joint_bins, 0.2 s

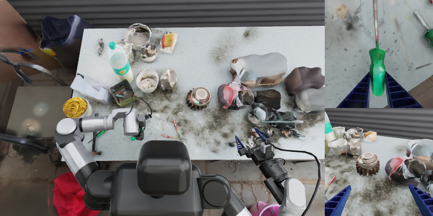R joints 75 -51 -52 -124 11 -42 -10, 242 -427 258, 90 34 -27, 36 -93 2, 103. L joints -74 59 -69 -124 78 86 52, 274 139 60, 0 0 -100, -71 -71 0, 25. Camera 52 -25 1171, 33 1 -94, 0 -100 -1

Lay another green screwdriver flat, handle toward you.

128 128 128 128 128 128 128 255 132 131 131 117 129 130 81 0
